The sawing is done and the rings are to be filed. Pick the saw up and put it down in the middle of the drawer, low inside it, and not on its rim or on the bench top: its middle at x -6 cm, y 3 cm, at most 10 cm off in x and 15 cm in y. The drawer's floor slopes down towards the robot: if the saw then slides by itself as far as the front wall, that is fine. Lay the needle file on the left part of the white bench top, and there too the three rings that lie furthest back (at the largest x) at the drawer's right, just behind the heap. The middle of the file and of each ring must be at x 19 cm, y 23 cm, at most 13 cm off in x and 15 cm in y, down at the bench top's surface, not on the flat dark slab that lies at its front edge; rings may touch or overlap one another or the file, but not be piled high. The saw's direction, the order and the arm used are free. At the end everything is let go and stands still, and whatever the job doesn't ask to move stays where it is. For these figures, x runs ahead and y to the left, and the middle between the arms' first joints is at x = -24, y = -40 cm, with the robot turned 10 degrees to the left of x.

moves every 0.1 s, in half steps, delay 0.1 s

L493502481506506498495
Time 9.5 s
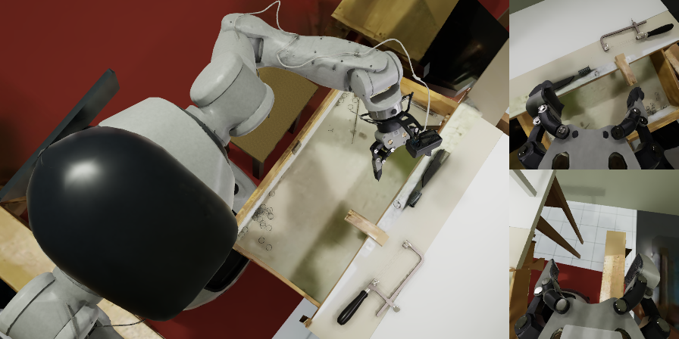C578 R516770157572556459452498413121e408765219 L598767306538557428412499453120e501740378

L489504464512514498495
L478502435519524495486
L475504420527530492488
L469504403531538491480e593462509
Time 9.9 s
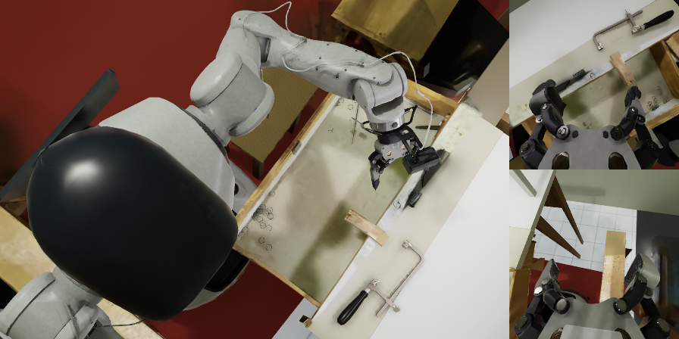C578 R516770157572556459452498413121e408765219 L594769296530566431406507466107e510736379

L467504397531540491486e611454500
L464506396533540490480
L466506395532540488486
L468502395532540488479
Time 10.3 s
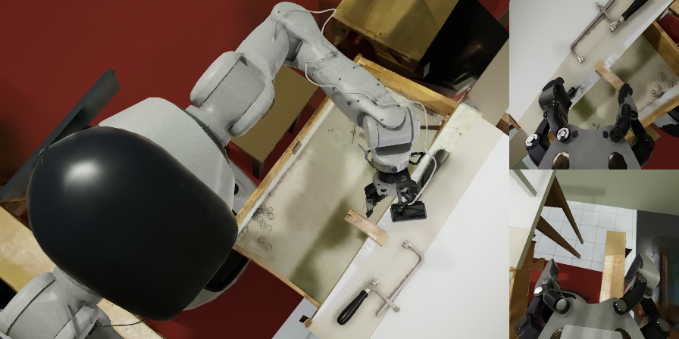C578 R516770157572556459452498413121e408765219 L587771276517579442402518496084e531731374

L470502396534540489486
L471500391533540490480
L471498387530540489486
L471506391528540490483e570494366
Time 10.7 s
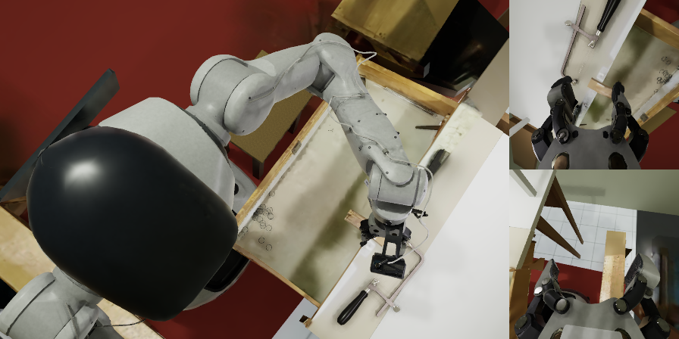C578 R516770157572556459452498413121e408765219 L581773256509591461406521528060e549730353

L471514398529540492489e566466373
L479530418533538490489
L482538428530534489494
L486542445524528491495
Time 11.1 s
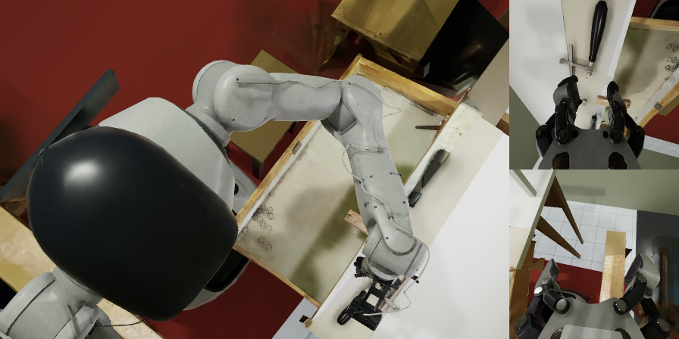C578 R516770157572556459452498413121e408765219 L576777240506597476417518553048e559727332

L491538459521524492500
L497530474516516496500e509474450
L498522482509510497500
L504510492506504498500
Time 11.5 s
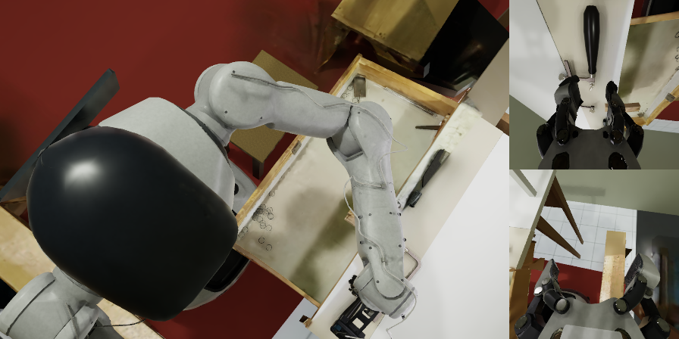C578 R516770157572556459452498413121e408765219 L574785232507599488427513567045e561723318

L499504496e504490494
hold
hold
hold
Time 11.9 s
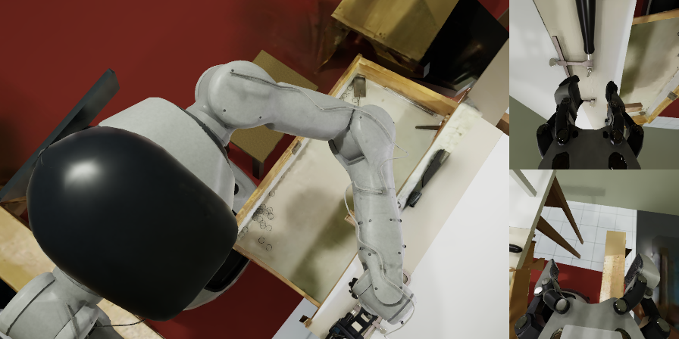C578 R516770157572556459452498413121e408765219 L574785232507599489427513568045e562721316

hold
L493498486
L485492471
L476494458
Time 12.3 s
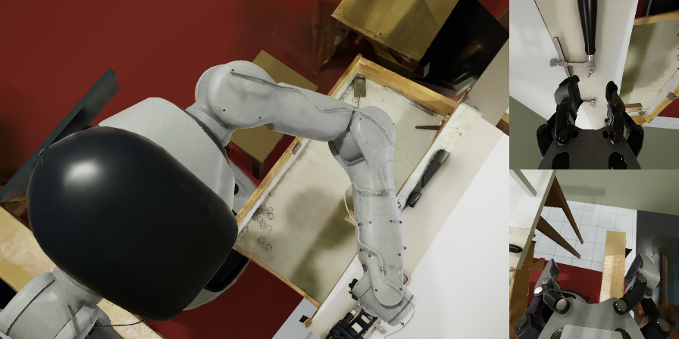C578 R516770157572556459452498413121e408765219 L573785230507599489427512567045e562721314

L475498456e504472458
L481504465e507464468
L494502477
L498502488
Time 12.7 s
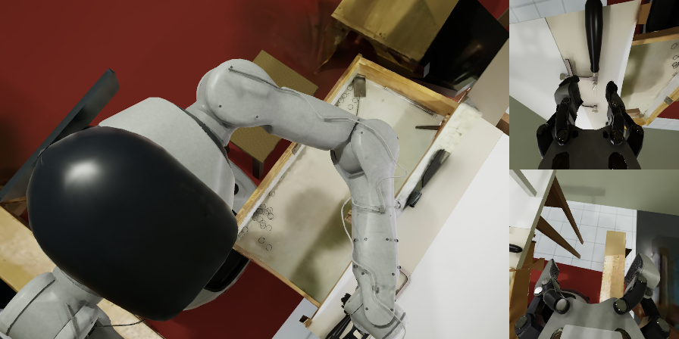C578 R516770157572556459452498413121e408765219 L569785222507599489427512567045e562717307

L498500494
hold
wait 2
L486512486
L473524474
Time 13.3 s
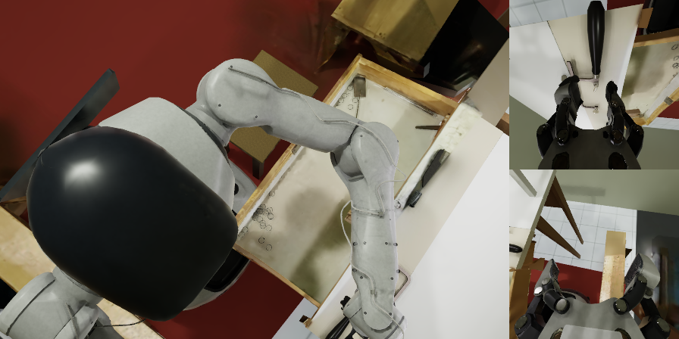C578 R516770157572556459452498413121e408765219 L568786221508599489427513567045e561717305

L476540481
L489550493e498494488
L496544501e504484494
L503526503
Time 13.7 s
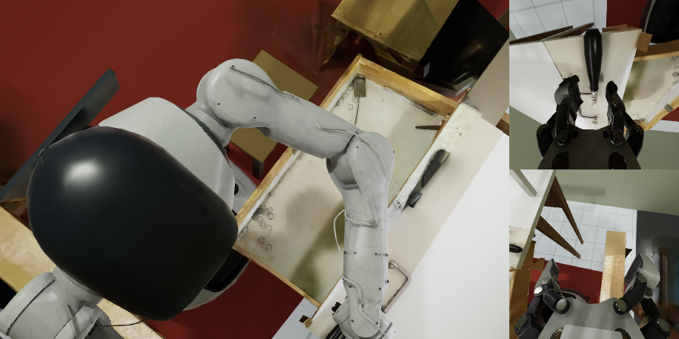C578 R516770157572556459452498413121e408765219 L565794218507599489427512567045e560718302

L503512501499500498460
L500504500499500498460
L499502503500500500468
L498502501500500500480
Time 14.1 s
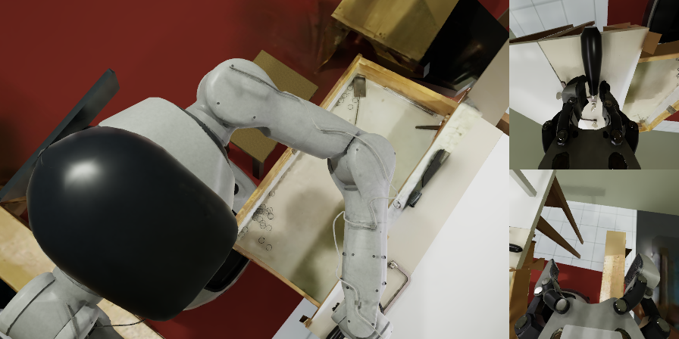C578 R516770157572556459452498413121e408765219 L565795218508599489427513567021e560717302

L498502501500500500480
L498502501500500500480
L499494503
L499486503
L500464500e515464501
L503446497e517450500
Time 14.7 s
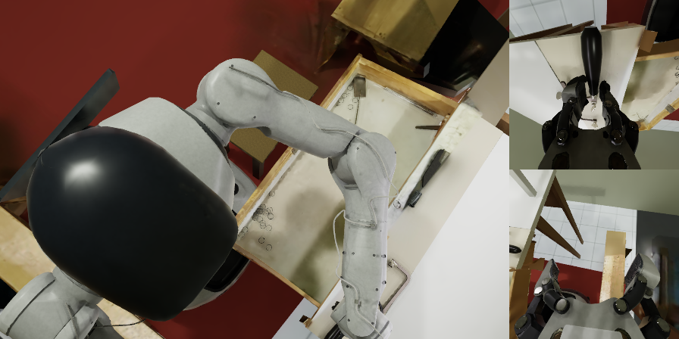C578 R516770157572556459452498413121e408765219 L564793219506599489427512567021e561715302

L509458497
L506484498
hold
hold
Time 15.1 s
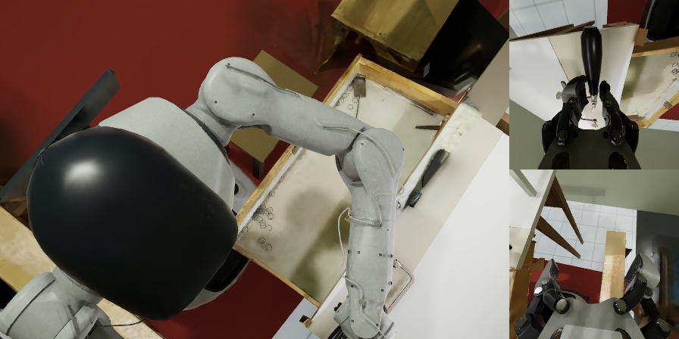C578 R516770157572556459452498413121e408765219 L565788218508599489427513567021e563710304

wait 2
L499484520499504498490
L497472539499506498490
L497470573499508496490
L495470598496512495490e528462600
L493484620498514494490e521462622
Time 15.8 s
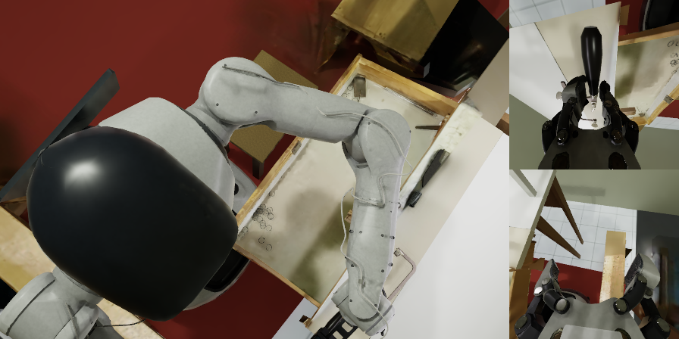C578 R516770157572556459452498413121e408765219 L564783232509599487431515571021e566707317

L493496632497516492490
L488506636498516494490
L483508640499516496490
L485506640499514496490
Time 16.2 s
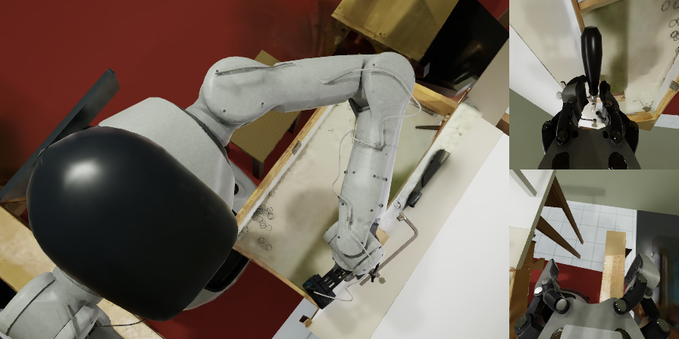C578 R516770157572556459452498413121e408765219 L563782255512598484439520577021e566702340

L485506640501514496490
L485506640500514494490
L483508640499514496490
L480514642499514498490
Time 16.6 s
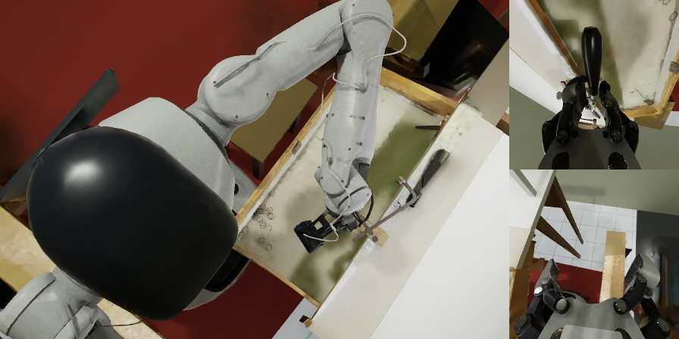C578 R516770157572556459452498413121e408765219 L562783282515597480449525583021e555696367

L480520644501514496490
L472548632501514496490
L465572619501514496490
L455602593502514499490
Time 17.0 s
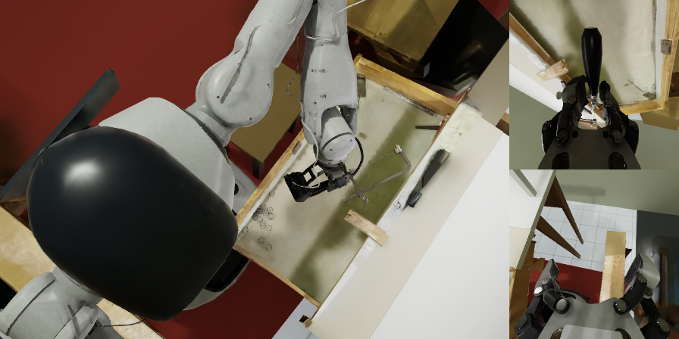C578 R516770157572556459452498413121e408765219 L558791309519595475464530588021e537686385

L457620573502512499490e532510482
L455632553502514499490e556542467
L455636546504514499490
L466632529502510499490
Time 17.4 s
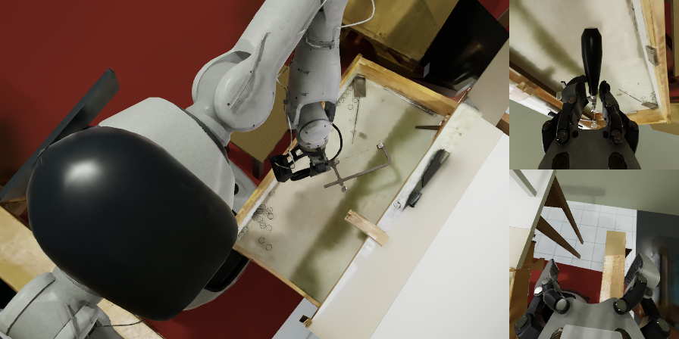C578 R516770157572556459452498413121e408765219 L551815319519594472473532591021e541691382

L478626521502506499490
L496604508
L503586501
L508560497
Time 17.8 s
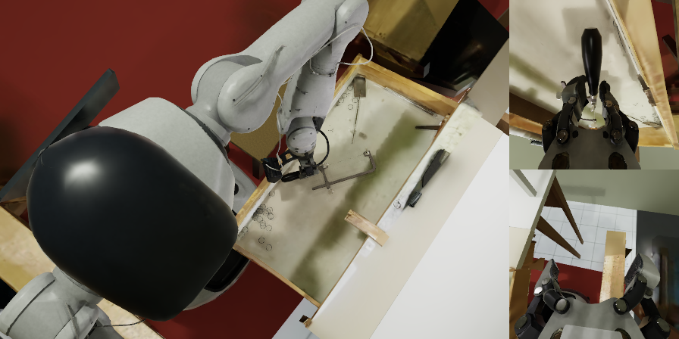C578 R516770157572556459452498413121e408765219 L549835320519594472476532592021e548705375

L506542500
L503522503
L501508502
hold
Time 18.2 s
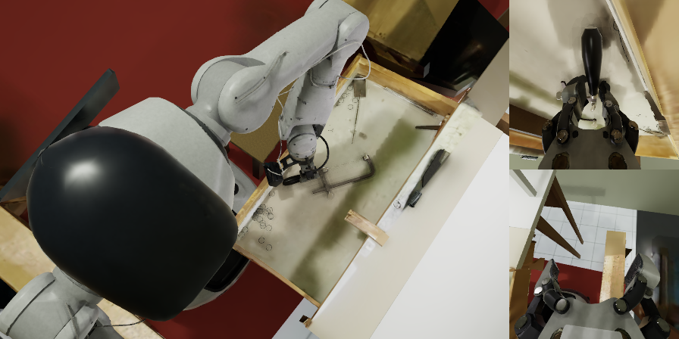C578 R516770157572556459452498413121e408765219 L550842320519594472476532592021e549711371

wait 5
L501504502500502500518
L501506502500502500518
L501504502500500500515
L498498501
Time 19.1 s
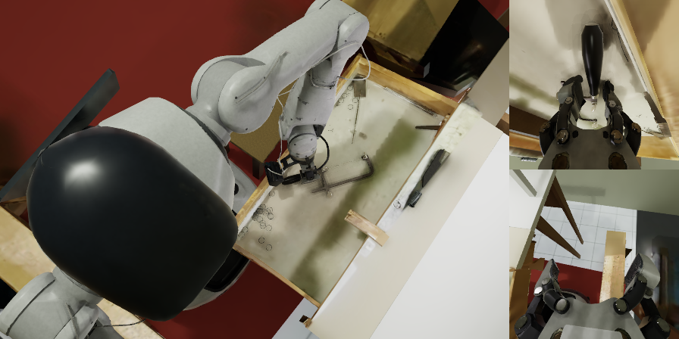C578 R516770157572556459452498413121e408765219 L550842320519594473476532592035e549711371

L498474501
L497452503
L492426495497488503500
L484412487496474506500
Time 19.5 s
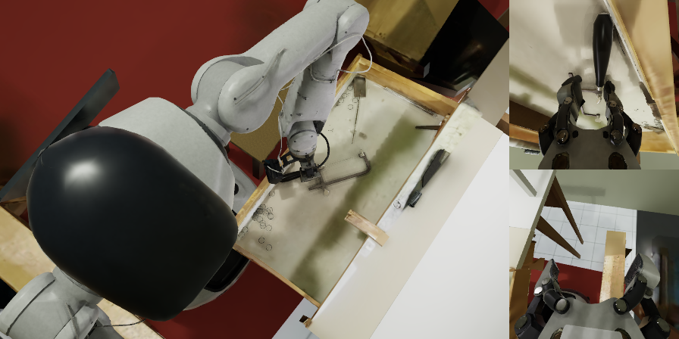C578 R516770157572556459452498413121e408765219 L549836321519595473474531591037e548707374

L477430472491456510500
L472458464488444513500
L468480459488440513500
L465492457490440512500
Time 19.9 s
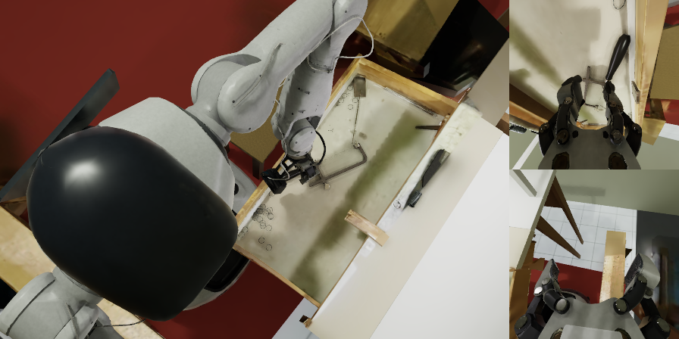C578 R516770157572556459452498413121e408765219 L544825316521595475438532571037e547702377

L465498457488440515500
L465500457488440515500
L468500460488442513496
L466500459488442513500e492544490
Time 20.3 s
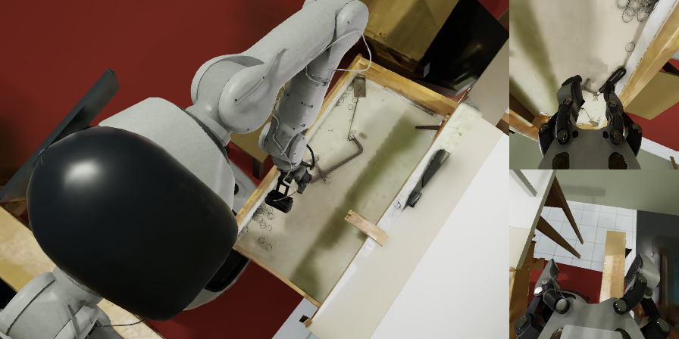C578 R516770157572556459452498413121e408765219 L538825309522595478410529534036e548709373

L467502461488440515500e488546491
L464502460489438517500
L467500461488440515500
L466500459488440513500
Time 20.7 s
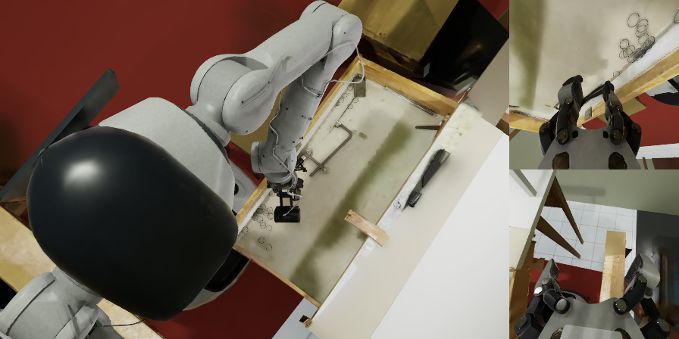C578 R516770157572556459452498413121e408765219 L531826302522596481403520488034e546718371

L467502461488440515500
L466502459488440515500
L470506460490438512495e453560500
L468512459490438514495e436568504
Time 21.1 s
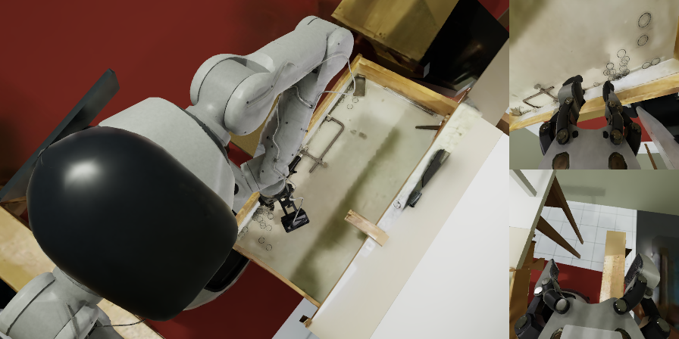C578 R516770157572556459452498413121e408765219 L525826295520596482413509451033e542727369

L468524459491440516495
L472534457492444514500
L474548465493456511500
L478558470496470508500
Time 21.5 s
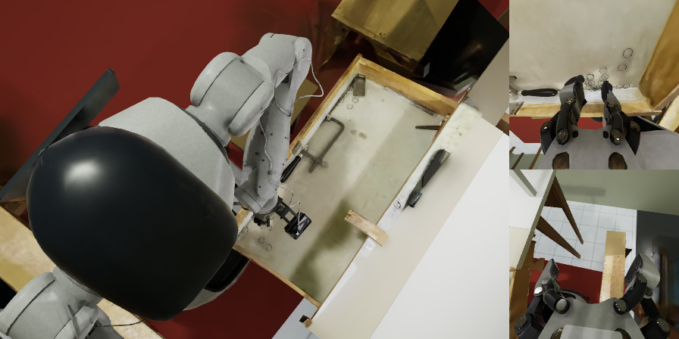C578 R516770157572556459452498413121e408765219 L519832286518597483439498421028e523742369

L492546477499486503500e436538477
L498534484e445526484
L499518496
L500506500
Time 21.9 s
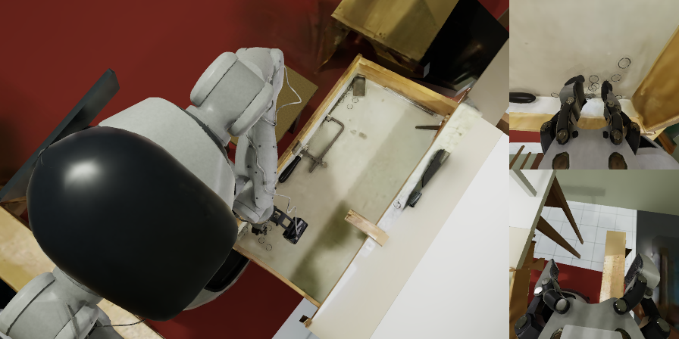C578 R516770157572556459452498413121e408765219 L517840281517597484447495416028e510749365

hold
hold
L506504498
L507508495
L509508495
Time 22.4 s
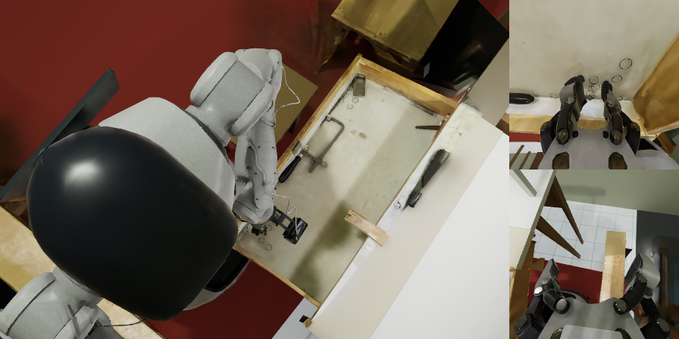C578 R516770157572556459452498413121e408765219 L517841281517597484447496416028e509750365

L507506495e468508495
L503504497e458508496
L496506501
L500506500
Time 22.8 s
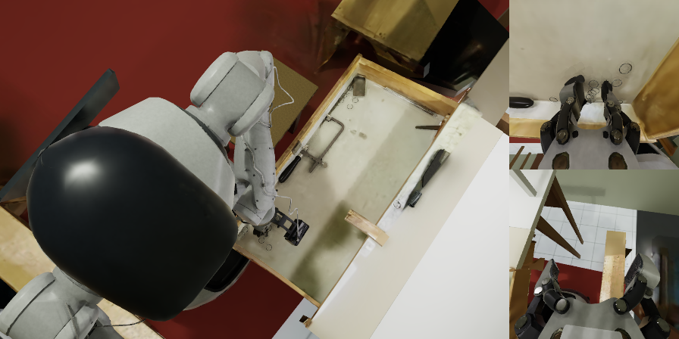C578 R516770157572556459452498413121e408765219 L518842280517597484446495416028e505751364

L502504499
Le484504497
Le484504497
hold
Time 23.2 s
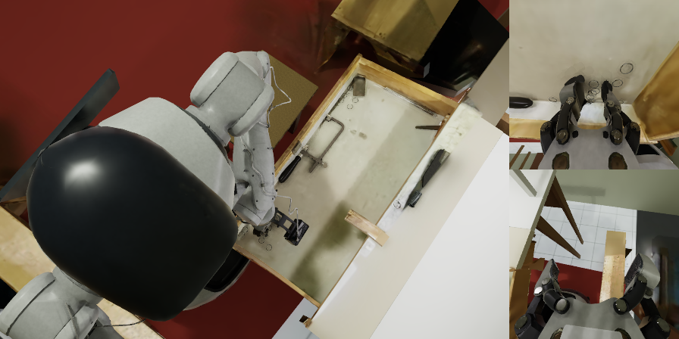C578 R516770157572556459452498413121e408765219 L518842280517597484447496415028e503752364

hold
hold
L500502500500502500495
L500502500500502500495
L501502497500502500495
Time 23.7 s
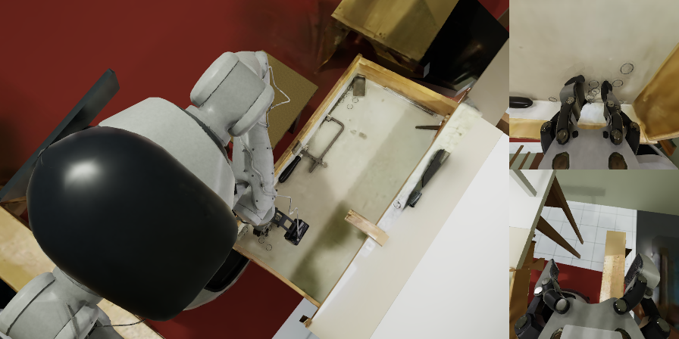C578 R516770157572556459452498413121e408765219 L518842281517597484447496415025e502752364

L499498498500500500495
L499498498500500500495
L499498498500500500495
L499498498500500500495
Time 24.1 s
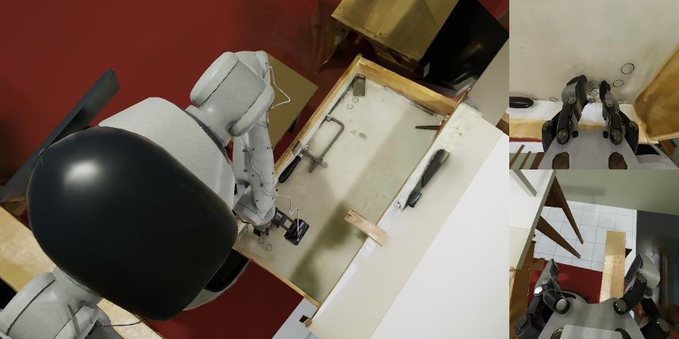C578 R516770157572556459452498413121e408765219 L518842281517597484447496416021e502752364

L501498497500500500495
L501498497500500500495
L501498497500500500495
L499498498500500500495
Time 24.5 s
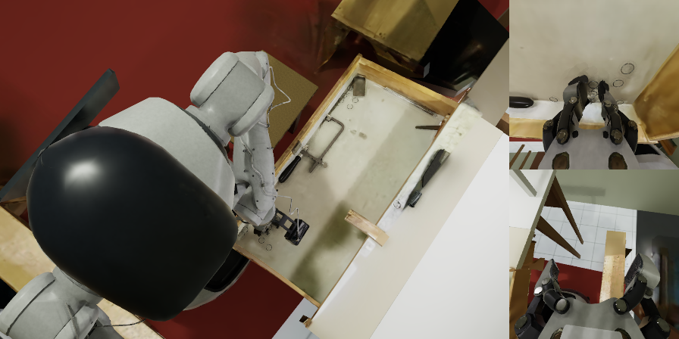C578 R516770157572556459452498413121e408765219 L518842281517597485447496415017e502752364

L499498498500500500495
L498494501498500501509
L499488503
L496478506
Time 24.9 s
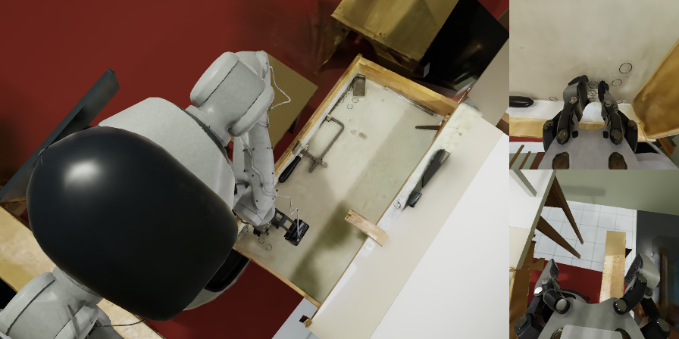C578 R516770157572556459452498413121e408765219 L518841280517597484447495416017e501751364

L496470506e469494509
L496474506e458498507
L491482505
L497492503
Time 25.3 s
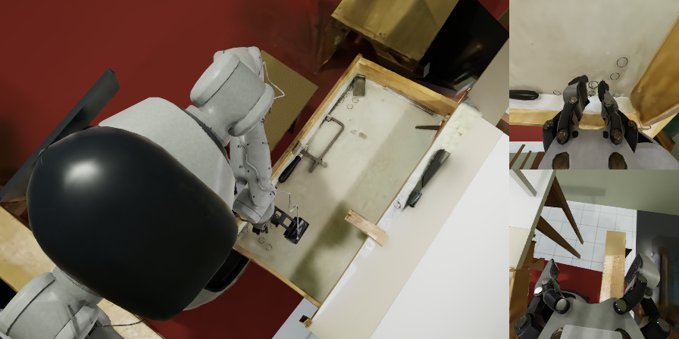C578 R516770157572556459452498413121e408765219 L517837281517597484446495416017e498750366

hold
hold
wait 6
L512480498503510497500
L523458494505520496500
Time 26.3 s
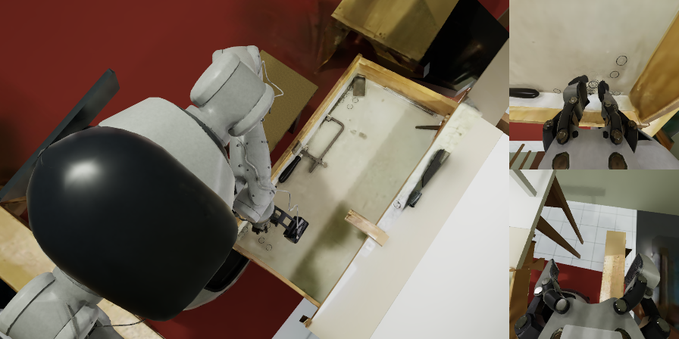C578 R516770157572556459452498413121e408765219 L517835282517597485445497417017e500750367

L544424482502534493500e550494503
L558404477504544492500e562490501
L568386477505546490500
L577378472504550488500
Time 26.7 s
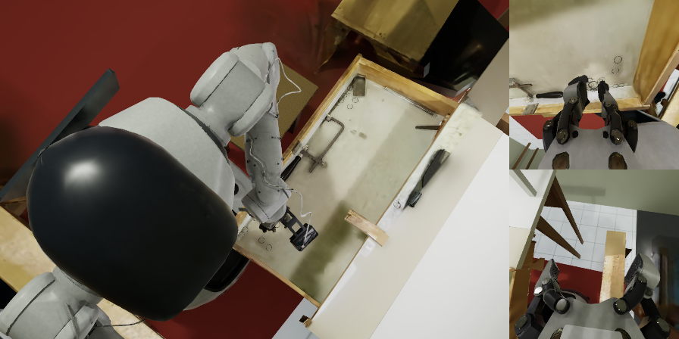C578 R516770157572556459452498413121e408765219 L527818280516598485424503436017e513747367

L585378475506552487500
L594382478506552487500e653426482
L610396487506548487500
L627406498507544485500
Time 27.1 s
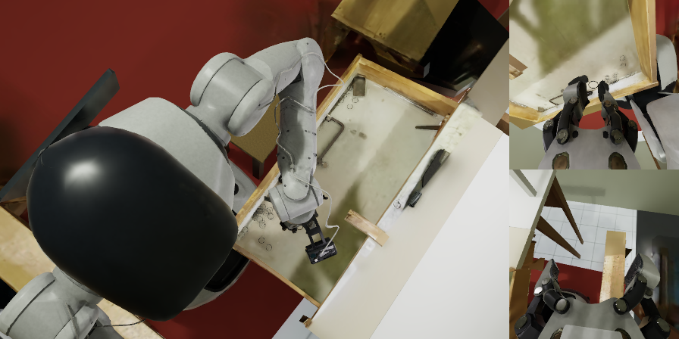C578 R516770157572556459452498413121e408765219 L544796277515598484406510469017e535737365

L632428505508534486500e571418502
L641444512508528486500e555422505
L645466524507522491500
L644482528508516493500
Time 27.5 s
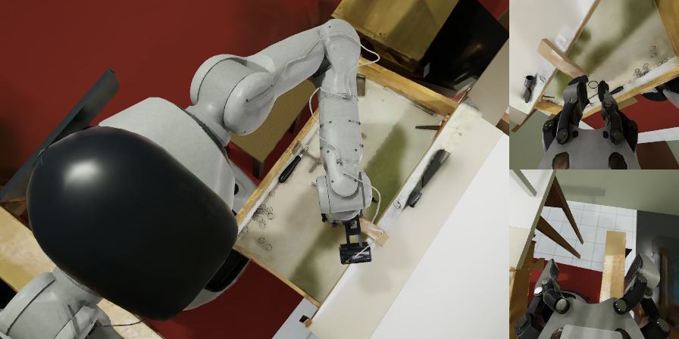C578 R516770157572556459452498413121e408765219 L566785279518597486402516490017e548723365

L643494535508510493500
L638500535506510493500e521472492
L639502536507508495500e522476484
L640502538507508495500
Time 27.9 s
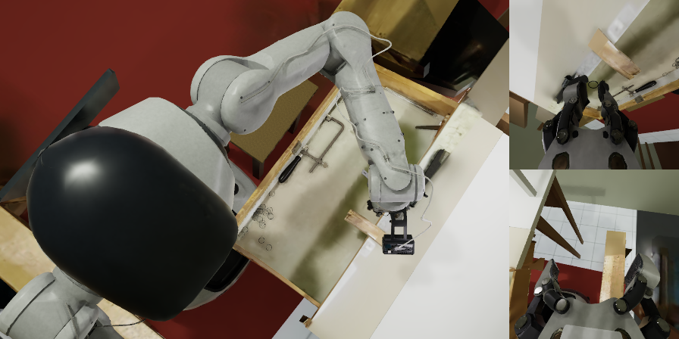C578 R516770157572556459452498413121e408765219 L594784285521597489402521501017e552717364

L638504535507508495500
L636506535507508495500
L624522529506506498500
L613538529504504499500
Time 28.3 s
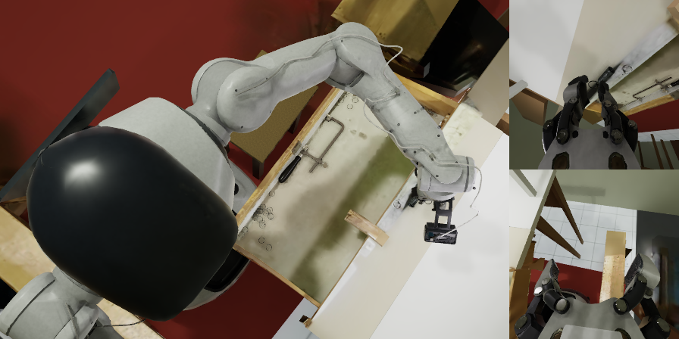C578 R516770157572556459452498413121e408765219 L625786294524597493404525511017e557718355

L582552521e521504447
L559554517501500502500e519498453
L538542512
L522532507
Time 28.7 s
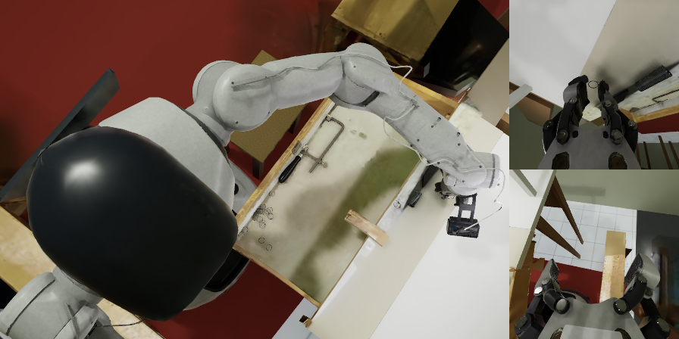C578 R516770157572556459452498413121e408765219 L639796297524597493404525512017e560719347

L510516503
L501506502
hold
hold
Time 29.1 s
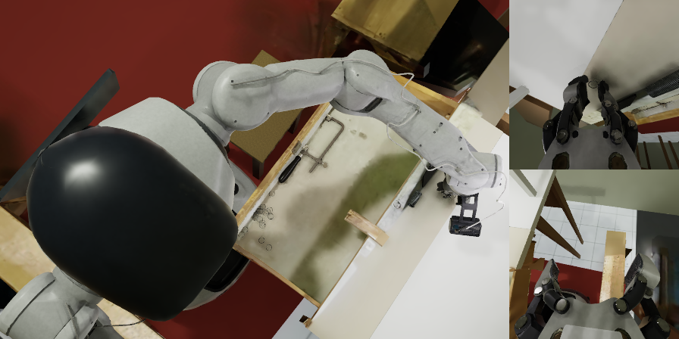C578 R516770157572556459452498413121e408765219 L640798298524597493404525512017e561720344

hold
L499504498500502500514
L499508498500500500508
L488486496500500500505
L475464494
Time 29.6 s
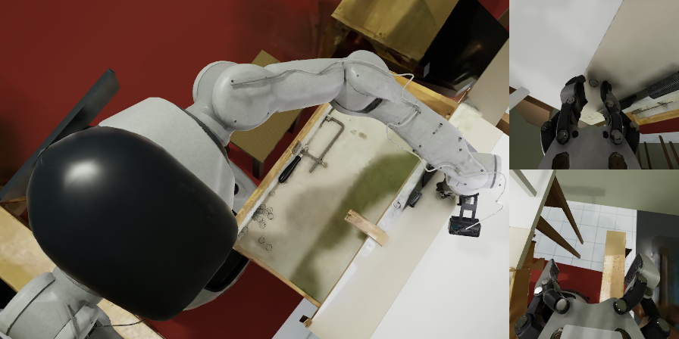C578 R516770157572556459452498413121e408765219 L639798297524597494404524512026e560718346

L450440484e496466553
L426432478e493458562
L399450473
L379470466498504501500
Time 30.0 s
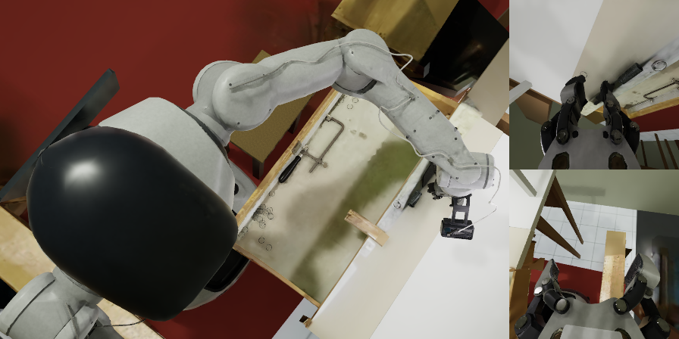C578 R516770157572556459452498413121e408765219 L626785294525597493404525511026e559714355

L364490465497504503500
L366496466
L364498465497504503500
L362500465497504503500
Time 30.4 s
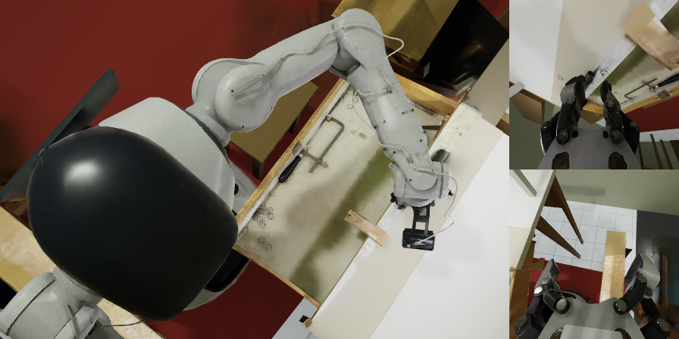C578 R516770157572556459452498413121e408765219 L599784286523597491404524511026e555711363

L362500467497502503500
L362500465
L363508469497504503500
L361516470497504503500
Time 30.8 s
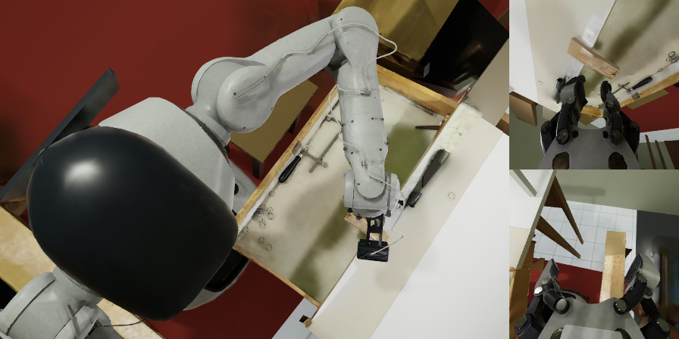C578 R516770157572556459452498413121e408765219 L576783281523597489403524510026e554713364

L362532478498502505500
L361542481496504506500
L367560491498504505500e493542475
L371572496498502507500e490546472
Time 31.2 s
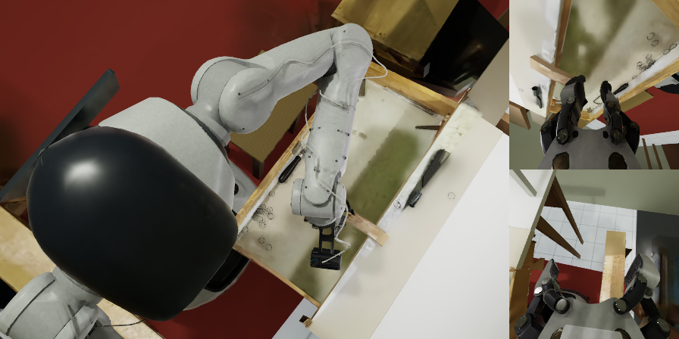C578 R516770157572556459452498413121e408765219 L547792276521597486403523510026e552722360

L382586505498502505500
L389594511498502505500
L395604521500502506500
L401608521500502506500
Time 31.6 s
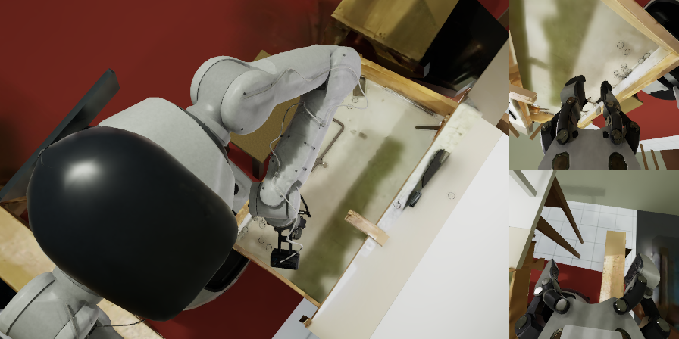C578 R516770157572556459452498413121e408765219 L529807276520596483403522510026e548731356

L421612516502500506500
L441612507
L469598496
L484582491
